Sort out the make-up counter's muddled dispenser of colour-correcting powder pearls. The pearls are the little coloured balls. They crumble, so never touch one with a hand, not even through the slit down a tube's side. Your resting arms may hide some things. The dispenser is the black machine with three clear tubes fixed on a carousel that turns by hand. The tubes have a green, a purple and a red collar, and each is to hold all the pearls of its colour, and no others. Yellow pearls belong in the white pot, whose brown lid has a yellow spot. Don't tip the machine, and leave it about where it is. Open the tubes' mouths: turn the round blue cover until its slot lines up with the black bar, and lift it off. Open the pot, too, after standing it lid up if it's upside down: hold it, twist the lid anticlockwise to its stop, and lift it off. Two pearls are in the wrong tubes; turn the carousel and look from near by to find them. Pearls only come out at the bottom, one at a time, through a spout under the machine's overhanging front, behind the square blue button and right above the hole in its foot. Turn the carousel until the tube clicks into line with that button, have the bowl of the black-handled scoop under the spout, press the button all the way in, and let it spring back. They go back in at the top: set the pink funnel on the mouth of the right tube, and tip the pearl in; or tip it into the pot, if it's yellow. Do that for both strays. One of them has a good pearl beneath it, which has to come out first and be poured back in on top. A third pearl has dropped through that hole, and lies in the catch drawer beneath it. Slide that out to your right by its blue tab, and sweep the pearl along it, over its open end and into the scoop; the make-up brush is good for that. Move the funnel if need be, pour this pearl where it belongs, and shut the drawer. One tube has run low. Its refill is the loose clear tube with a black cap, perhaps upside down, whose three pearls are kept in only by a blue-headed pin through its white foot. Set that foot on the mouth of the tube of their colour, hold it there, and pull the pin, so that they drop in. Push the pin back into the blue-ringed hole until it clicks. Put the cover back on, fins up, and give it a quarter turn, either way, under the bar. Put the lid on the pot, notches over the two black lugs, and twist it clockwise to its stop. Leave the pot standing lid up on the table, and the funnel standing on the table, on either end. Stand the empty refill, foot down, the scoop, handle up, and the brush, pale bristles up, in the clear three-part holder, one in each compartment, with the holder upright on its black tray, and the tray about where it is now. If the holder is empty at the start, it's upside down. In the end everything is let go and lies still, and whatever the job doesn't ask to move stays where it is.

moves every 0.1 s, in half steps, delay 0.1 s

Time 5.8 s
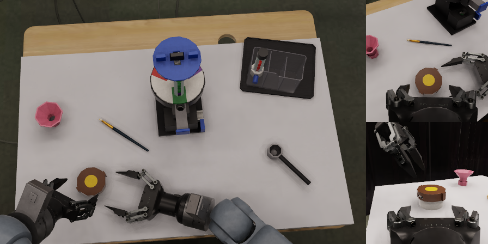C571 R459782306406522526527500596081e591738226 L448769305524584548589500455080e381669200

R476508509e492496532 L507528514
R480508507 L505522510
R480508507 L505520510e503512518
R480506505 L506518508e501506520
R486506505e497496524 L501512510
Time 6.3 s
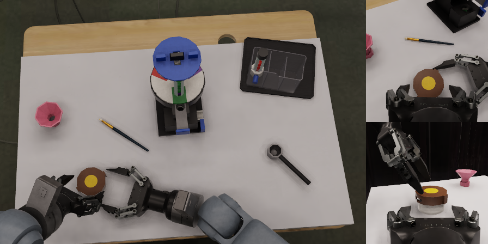C571 R452784308406522526527500596081e587738231 L450775308524585547589499455080e382677203

R490504503e503494526 L502508508
R492504504 L504510504
R492506504 L504510504
R492504504 L504512504e501502516
R492502504e501494520 L502512506e499498518
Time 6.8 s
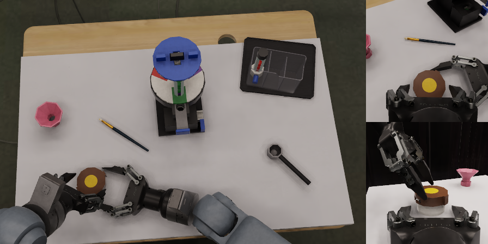C571 R450785309406522526527499596081e586737235 L451778309524584548589499455080e383679205

R494502502500500500460e505494520 L500506506
R498502500500498498460
R500502500500500500460
R502502502500500500460
R502502500500500500460
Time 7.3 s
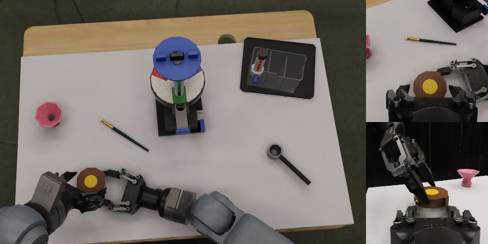C571 R449784310406522526527499596058e586736237 L451779310524584548589500455080e383679207

R500502500500500500460
hold
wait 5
L500500500498500502460
L500500500498500502460
L502498502500500500460
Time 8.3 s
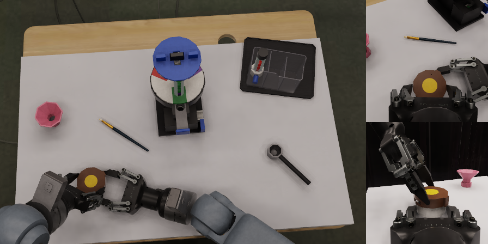C571 R449784310406521526527499596058e586736237 L451779310524585547589500455067e383679207

L500498502502500498460
L500498502502500498460
L500498500500502500460
hold
hold
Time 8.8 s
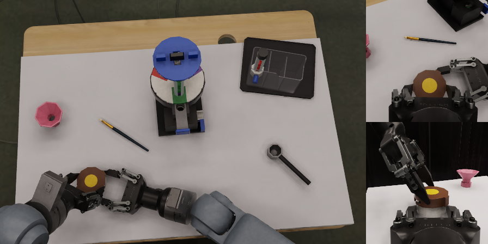C571 R449784310406521526527499596058e586736237 L451779310524585547589500455066e383680207

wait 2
L500500500500492500490
L500500500500484500490
L500498500502478500490
L500498500502474500490
L500500502500472500490
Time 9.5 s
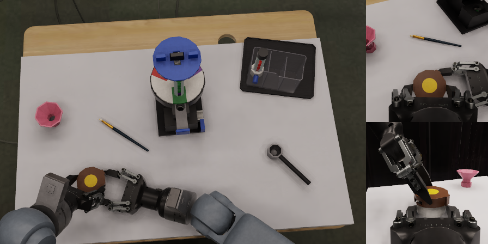C571 R449784310406521526527499596058e586736237 L451779310518585550594499467066e384682207

L500498502500470500490e507518514
L500498502500472500490e505516516
L500498502502476502490
L500498502502478502490
L500498502500480500490
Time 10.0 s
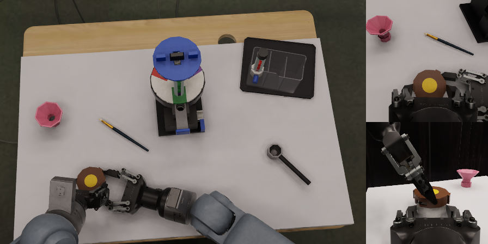C571 R449784310406521526527499596058e586736237 L451779310504585552600500492066e386687209

L500498502500484500490
L500498502502484500490
L500498502502484500490
L500498502500486500490e505512512
L500498502500486500490e505510512
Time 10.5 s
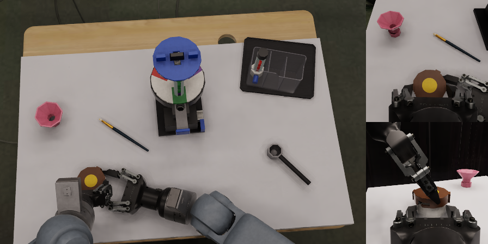C571 R449784310406521526527499596058e586736237 L450779310496585552600500507066e388693210

L498498502500486500490
L500500500500500500490
L500500500500500500490
hold
hold
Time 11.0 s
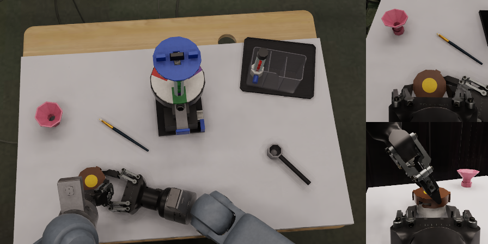C571 R449784310406522526527499596058e586736237 L450779310494585552599500513066e389694212

hold
hold
L500498500500504500490
L500496500500508500490
L498490500
L498486502
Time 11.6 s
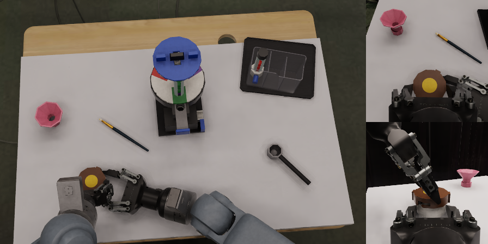C571 R449784310406522526527499596058e586736237 L451779310495585552599500510066e389694211

L500484502
L500490502
L500490500
L498488500
L498488500
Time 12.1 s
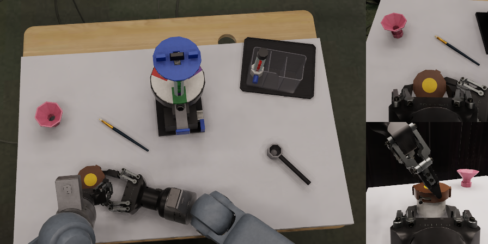C571 R449784310406522526527499596058e586736237 L451776310495585552599500510066e388693212

L500494498
hold
hold
hold
R500500500500500500524 L498484498
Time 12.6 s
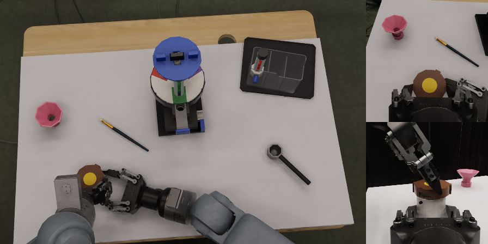C571 R449784310406522526527499596058e586736237 L450775310495585552599500510066e388691211

R500500500500500500524 L494468498
R508496498500500500520 L466472496502508500490
R514490497500500500506e524492509 L443488489502516500490
R514490497e525492511 L431500482500514502490
R522486495 L433504482498512502490
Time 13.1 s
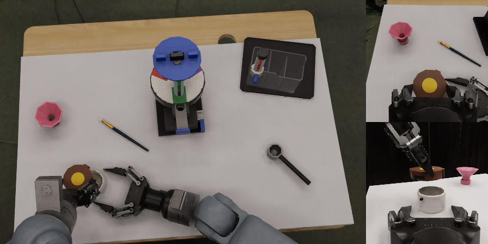C571 R451785309406523526527500596080e589736237 L443770309500585553600499502066e383679207

R532482494 L427504484498512502490
R539482490 L423504484500514502490
R528480493 L431522484500514502490
R516482497 L441540485498512502490
R510484501 L453540485498508502490
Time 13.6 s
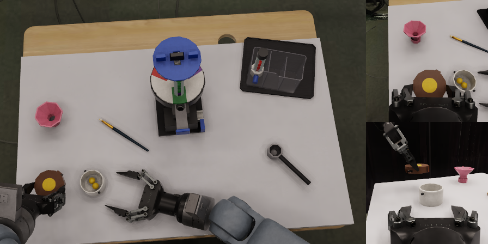C571 R460784306406523526527500596080e597734235 L428772306507584553599499488066e380661200

R508488500 L460528490498506502490
R502490504 L478528493
R498490504 L486530495
R498490504 L496528494
R498490504 L496522496
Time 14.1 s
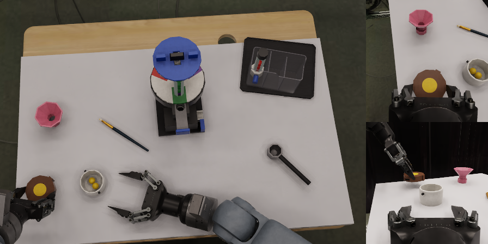C571 R461783306406523526527500596080e599734235 L422779304508585552599500485066e380661200

R498490504 L496518498
R498490504 L498516496
R498490504 L498516496
R498492504e503496510 L500516498
R498496502e503496510 L500516498
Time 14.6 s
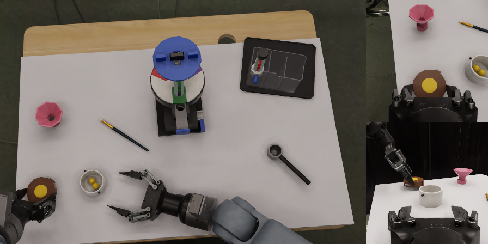C571 R461782306406522526527500596080e599733235 L421782304508585552599500485066e380663201

L498514496
L498510496
L500506496
L500504496
L500504496
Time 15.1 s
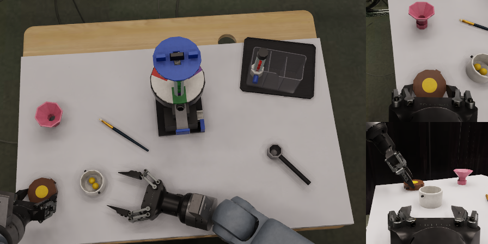C571 R461782306406522526527500596080e600733236 L421784304508585552599500485066e380665201

L500504496
L500502498
L500502498
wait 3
R508488504500498498460 L500502498500502500515
R514478507500498496460 L500502498500502500515
R521456513500496494460 L496496496500500500513
R529438516500494492477 L496490494
R527438517502494494488 L498490494
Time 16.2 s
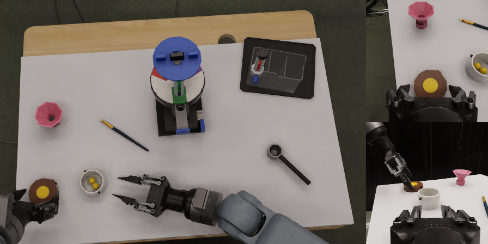C571 R465777308407527524524500597034e604731238 L421783304509585552599500484079e380664201

R525438513500494494500 L501480490
R529440514498492492500 L499468484
R533430522502492492500 L501464484
R531430520502494492500e525480515 L503464484
R531432516500494492500e523480513 L503464484
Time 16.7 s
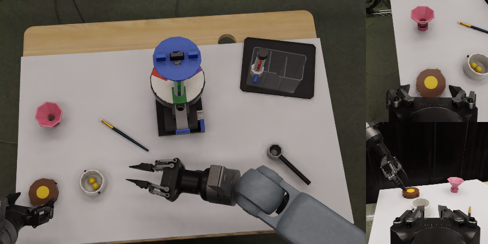C571 R473763312408534518519498598027e613724244 L420777300508585552599500484080e379656199

R533432518500494492500 L501464484
R535432522502494492500 L503474488
R533434522503492490500 L502484492
R533438522501492490500 L504488494
R534440530500494492500 L502492496
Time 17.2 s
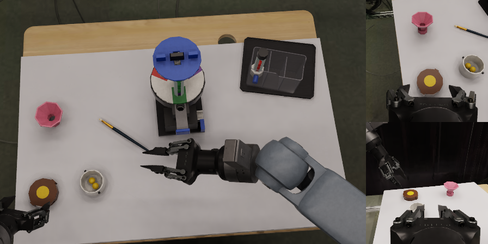C571 R482747316410542512512498599027e619717250 L420770297508585552599500484080e380648197

R536446536501494490500 L502496498
R532452536501494490500
R534456544500494492500
R538462548501494490500
R537468550501496490500
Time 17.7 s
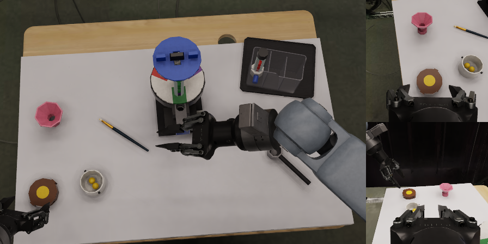C571 R491735324413550506505497600027e622708260 L420770297509585552599500484080e380646197

R533472552501496490500
R535480558499496488500
R535478562501496490500
R535480562501496490500e492452546
R535484564499494490500e487450547
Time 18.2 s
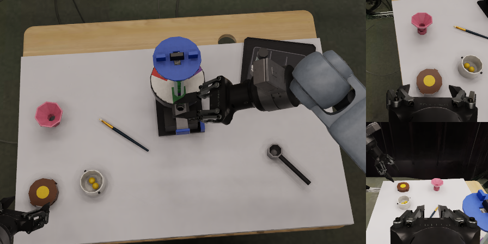C571 R500728338418557501500497600027e621698270 L420770297509585552599500484080e380646197

R535482566499494490500
R534486568499496488500
R534486568499496490500
R533484566501496490500
R524492543500498494500
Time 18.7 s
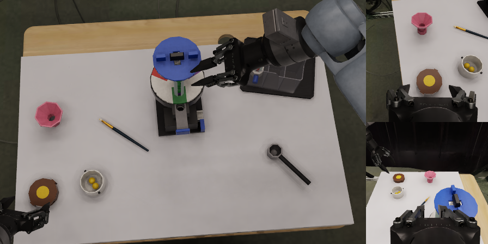C571 R508723353424564496493498600027e616686282 L420770297509585552599500484080e380646197

R518492535500498496500
R518496533498498494500e485460525
R518490535498498494500e485456525
R516494529500498494500
R513496523
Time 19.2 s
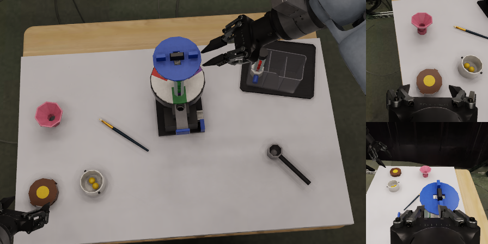C571 R513720362427568494490499600027e611678288 L420770297509585552599500484080e380646197

R509498519498498496500
R505500510e493476510
R504500508e500476508
R509502511
R509498513500500498500
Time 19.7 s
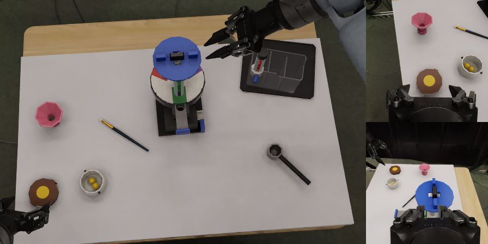C571 R515720365428569493489500599027e609673291 L420770297509585552599500484080e380646197

R505496510
R503498510500498498500
R504502508e496476508
R502502504e502480504
R506502502
